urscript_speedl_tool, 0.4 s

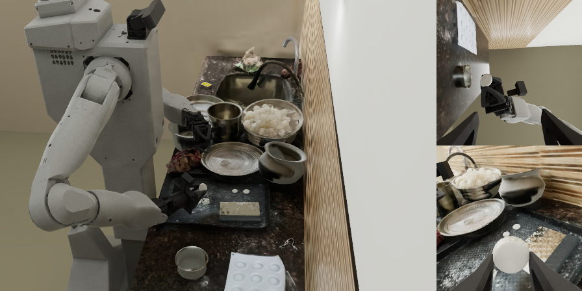R -64 1136 1378, 68 16 72, 69 19 -70, 34. L -46 1081 1588, 26 -4 -96, -1 -100 4, 59. Camera 1299, 0 56 83, 100 0 0

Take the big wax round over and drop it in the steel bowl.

speedl(in_tool([-0.033, 0.084, -0.091, -0.45, -0.47, 0.25]), a=5) # right
rq_move(195) # right
speedl(in_tool([0.000, 0.000, 0.000, 0.00, 0.00, 0.00]), a=5) # left
rq_move(85) # left
